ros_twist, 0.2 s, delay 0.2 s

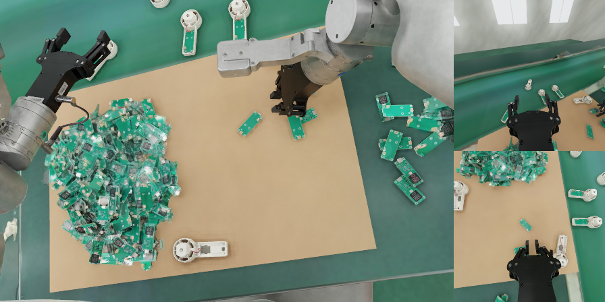R 405 -76 51, -4 55 -84, 99 15 6, 17. L 458 210 199, 95 -16 -29, -15 -99 3, 71. Camera 147 -198 701, 24 29 -93, 8 -96 -28

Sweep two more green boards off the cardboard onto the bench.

right_twist: {linear: {x: -0.023, y: 0.168, z: -0.074}, angular: {x: 0.01, y: -0.03, z: -0.47}}
right_gripper: {position: 0.017}
left_twist: {linear: {x: 0.000, y: 0.000, z: 0.000}, angular: {x: 0.00, y: 0.00, z: 0.00}}
left_gripper: {position: 0.071}
